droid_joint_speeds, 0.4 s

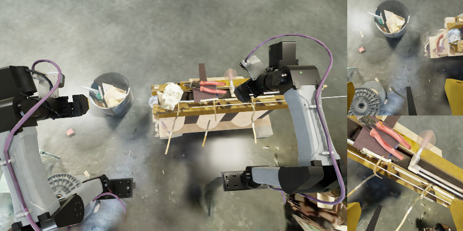R joints -1 86 89 -69 -6 -31, 337 -288 235, 40 10 -91, 50 -86 12, 93. L joints 13 77 97 -83 7 11, 271 344 304, 47 -1 -88, 1 -100 2, 93. Camera 19 17 866, 32 -2 -95, -6 -100 0

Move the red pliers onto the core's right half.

[0.18, 0.38, 0.07, 0.18, -0.03, -0.52, 0.00, 0.00, 0.00, 0.00, 0.00, 0.00, 0.00, 0.00]
